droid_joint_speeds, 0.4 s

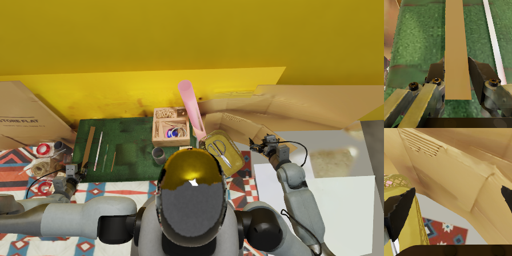R joints -101 43 56 126 47 -35 -6, 416 -335 148, 77 21 -60, 27 -96 1, 92. L joints 46 9 62 -97 -92 -42 3, 278 565 18, 78 0 -63, 0 -100 0, 25. Camera -2 6 1232, 38 0 -92, 3 -100 2

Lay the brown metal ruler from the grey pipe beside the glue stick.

[0.00, 0.00, 0.00, 0.00, 0.00, 0.00, 0.00, 0.00, -0.28, -0.01, 0.25, 0.00, 0.06, 0.03, -0.04, 0.60]
